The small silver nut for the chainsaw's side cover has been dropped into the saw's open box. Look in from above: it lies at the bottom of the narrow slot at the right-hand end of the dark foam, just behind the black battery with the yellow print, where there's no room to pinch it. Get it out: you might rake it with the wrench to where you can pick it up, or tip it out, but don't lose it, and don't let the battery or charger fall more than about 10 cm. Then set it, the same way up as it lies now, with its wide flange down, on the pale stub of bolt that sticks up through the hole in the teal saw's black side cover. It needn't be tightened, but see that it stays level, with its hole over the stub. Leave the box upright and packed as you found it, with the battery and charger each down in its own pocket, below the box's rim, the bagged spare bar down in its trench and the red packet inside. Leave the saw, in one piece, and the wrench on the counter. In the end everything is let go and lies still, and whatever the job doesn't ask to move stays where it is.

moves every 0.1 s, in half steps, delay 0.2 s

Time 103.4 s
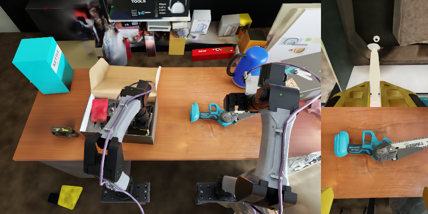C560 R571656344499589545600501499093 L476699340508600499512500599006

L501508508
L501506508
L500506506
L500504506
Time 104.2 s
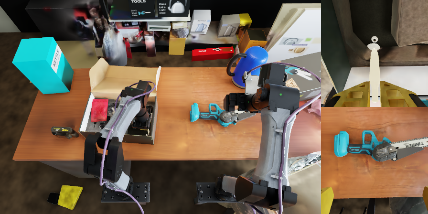C560 R571656344499589545600501499093 L477699341509600500512499599006

L500504502
L500504500
L500504500
hold
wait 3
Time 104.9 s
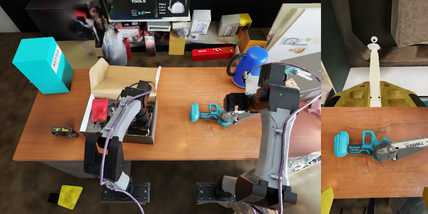C560 R571656344499589545600501499093 L477700341509600500512499599006

hold
L498500500
L496500502500496500494
L490500503
L482500503500492500494
L474500504500492500494
L466500505500490500494
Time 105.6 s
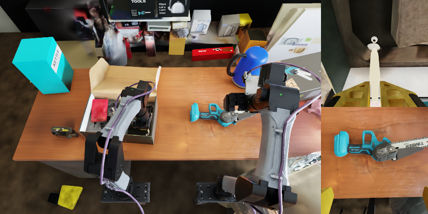C560 R571656344499589545600501499093 L477700341509600499512500599006

L460500505500492500494
L458500505
L460500503
L462500503
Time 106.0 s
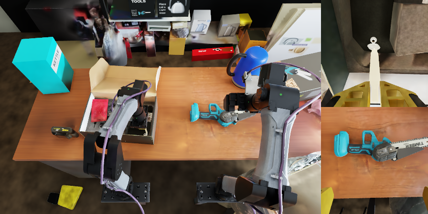C560 R571656344499589545600501499093 L473700342509600500506500600006

L470500500
L474500500
L474500498
L474500500
